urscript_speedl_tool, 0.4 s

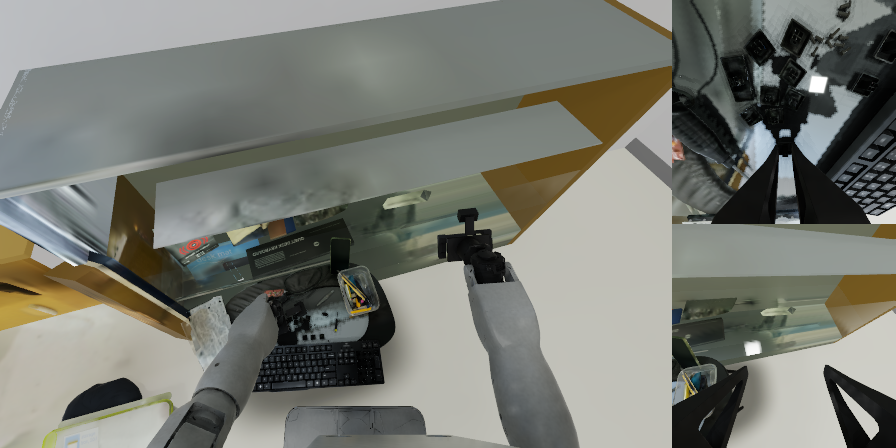R 338 742 426, 6 63 77, 99 -14 4, 89. L -204 1074 258, 0 100 1, 40 1 -92, 16. Base. Camera 1088, 0 85 53, 100 1 0

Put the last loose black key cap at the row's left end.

speedl(in_tool([0.000, 0.000, 0.000, 0.00, 0.00, 0.00]), a=5) # right
rq_move(2) # right
speedl(in_tool([0.016, -0.006, -0.051, 0.02, 0.03, 0.00]), a=5) # left
rq_move(226) # left
set_base([0.000, 0.000, 0.000])
